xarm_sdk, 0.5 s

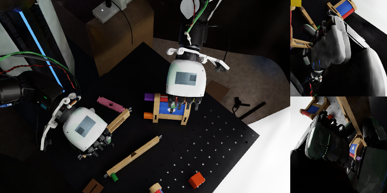R 387 -112 76, 17 50 -85, -98 2 -18, 10, tips 38 89 68, 39 54 71, 23 75 5, 40 72 -8, 55 70 -19. L 473 108 142, -27 -22 -94, 61 -79 1, 32, tips 17 -101 82, 17 -42 83, 14 -73 18, 31 -73 7, 48 -74 -3. Camera 647 -201 913, -28 30 -91, 73 68 0
right.set_servo_cartesian([387.0, -112.3, 75.7, -168.3, 29.5, -85.6])
right.set_gripper_position(86)
right.move_thumb(38.3, 89.1, 67.8)
right.move_index(39.1, 54.3, 71.4)
right.move_middle(23.5, 74.6, 4.6)
right.move_ring(40.0, 72.2, -7.7)
right.move_little(55.1, 70.5, -19.5)
left.set_servo_cartesian([473.5, 107.9, 142.3, 179.2, 20.2, 37.6])
left.set_gripper_position(288)
left.move_thumb(17.1, -101.4, 81.6)
left.move_index(17.5, -42.3, 83.0)
left.move_middle(14.2, -73.1, 17.6)
left.move_ring(30.8, -73.5, 7.4)
left.move_little(47.7, -73.6, -3.0)

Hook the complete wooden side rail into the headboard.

right.set_gripper_position(0)
right.move_thumb(38.3, 89.2, 67.8)
right.move_index(39.1, 54.2, 71.5)
right.move_middle(23.3, 74.6, 4.4)
left.set_servo_cartesian([469.5, 104.9, 125.6, 179.5, 20.3, 37.7])
left.set_gripper_position(259)
left.move_thumb(16.9, -102.0, 81.7)
left.move_index(17.5, -42.0, 83.1)
left.move_middle(14.2, -73.1, 17.7)
